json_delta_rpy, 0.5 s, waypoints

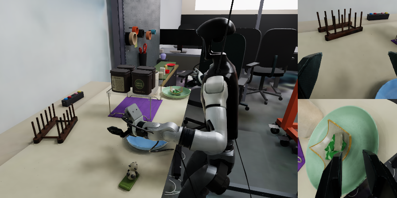R 184 -470 62, 82 -13 -55, -46 -71 -53, 26. L 336 249 121, 95 -27 -15, -27 -96 3, 85. Camera -10 859 506, 31 -87 -38, -94 -34 0

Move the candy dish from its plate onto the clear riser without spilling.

{"right": {"position": {"x": -0.2, "y": 0.0, "z": -0.2}, "grip": 0.29}, "left": {"position": {"x": -137.0, "y": 110.2, "z": -56.8}, "rotation": {"roll": 3.7, "pitch": 10.2, "yaw": 9.7}, "grip": 1.00}}
